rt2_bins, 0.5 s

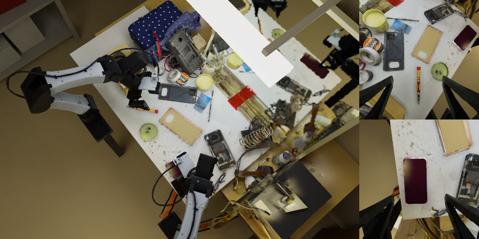R 160 -142 90, 3 35 -94, 100 -7 1, 97. L 231 192 122, 29 -49 -83, -75 -65 12, 98. Camera 22 -255 1338, 19 24 -95, 79 -62 0

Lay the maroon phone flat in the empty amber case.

0 126 129 127 128 129 128 0 123 156 152 148 143 162 0
